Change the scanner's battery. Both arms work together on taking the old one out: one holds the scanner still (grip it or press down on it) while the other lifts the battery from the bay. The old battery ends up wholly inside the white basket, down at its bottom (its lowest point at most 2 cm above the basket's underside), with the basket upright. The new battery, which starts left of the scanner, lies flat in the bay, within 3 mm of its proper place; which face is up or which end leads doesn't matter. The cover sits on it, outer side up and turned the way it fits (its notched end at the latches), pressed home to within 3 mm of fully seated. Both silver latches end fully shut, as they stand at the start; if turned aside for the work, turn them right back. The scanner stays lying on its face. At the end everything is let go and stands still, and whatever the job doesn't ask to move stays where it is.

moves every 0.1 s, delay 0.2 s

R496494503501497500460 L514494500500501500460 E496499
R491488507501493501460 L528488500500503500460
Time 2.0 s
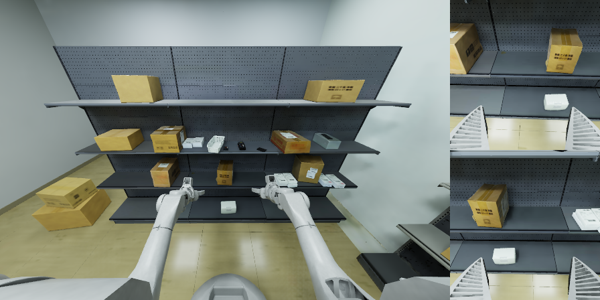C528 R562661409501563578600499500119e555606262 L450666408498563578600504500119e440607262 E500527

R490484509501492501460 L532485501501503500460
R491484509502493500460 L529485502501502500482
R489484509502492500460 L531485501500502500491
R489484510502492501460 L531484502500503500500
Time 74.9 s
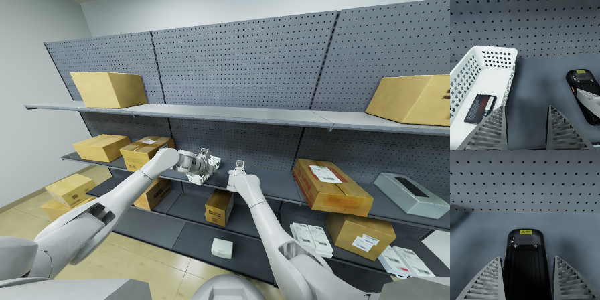C527 R525636418521559578597499476073e533594272 L483623413527565571593503463059e405569293 E500527

R498490497 L495495500
R498494495 L497496500
R498494493 L498497499
R497493493 L498497499
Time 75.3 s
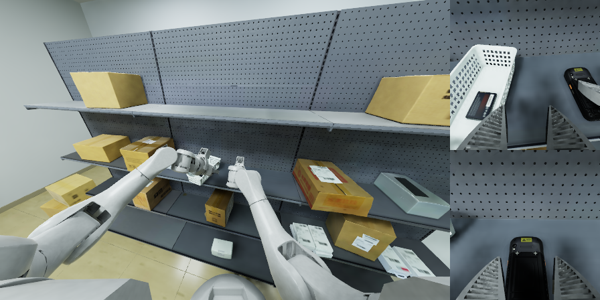C527 R525630417521558578597499475073e532593272 L483622411527565571593503462059e403568292 E500527

R496495494 L498498498
R496496495 L498499498e495493501
R496496496 L497500498e494492501
R496496496 L495496501
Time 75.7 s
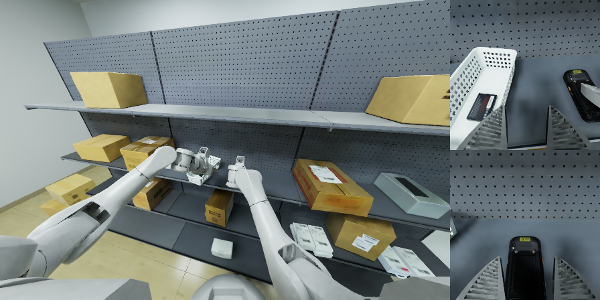C527 R525628415521559578597499475073e531594270 L483622410527566571593503462059e403567292 E500527

R496496496 L497497501
R497496496 L499498500
R497498498
R497499499
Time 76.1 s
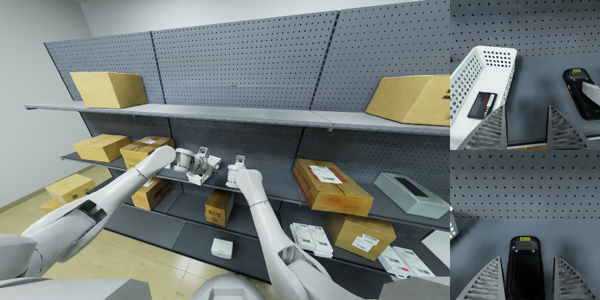C527 R524627413521559578597499475073e531594270 L482621410526565571593503463059e402566292 E500527

R497499499
R497499499
R497500500
R497500500
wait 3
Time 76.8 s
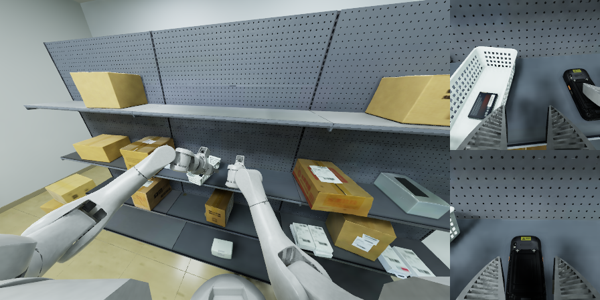C527 R524627413520559578597499476073e531594269 L482621410526565571593503463059e402566292 E500527

hold
hold
hold
hold
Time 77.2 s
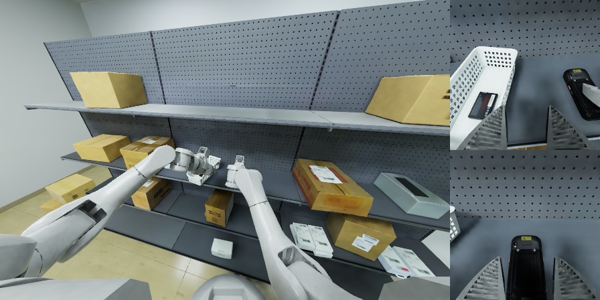C527 R524627413520559578597499476073e531594269 L482621410526565571593503463059e402566292 E500527

hold
hold
hold
hold
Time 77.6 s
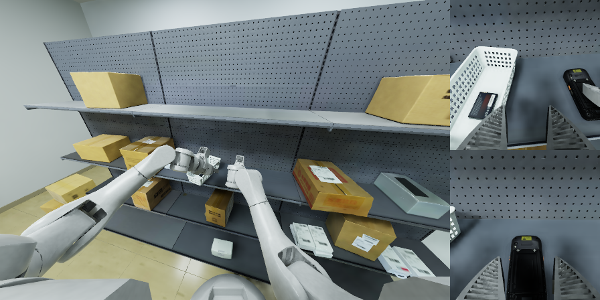C527 R524627413520559578597499476073e531594269 L482621410526565571593503463059e402566292 E500527

hold
hold
hold
hold
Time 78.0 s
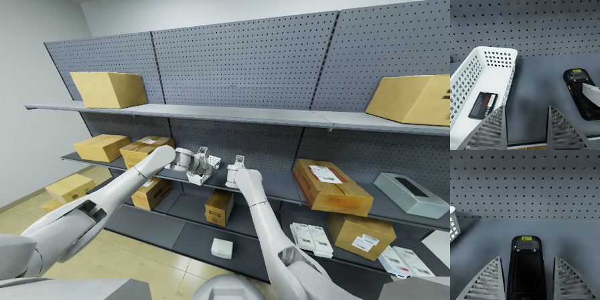C527 R523627413520559579597499476073e531594269 L482621410526565571593503463059e402566292 E500527

done
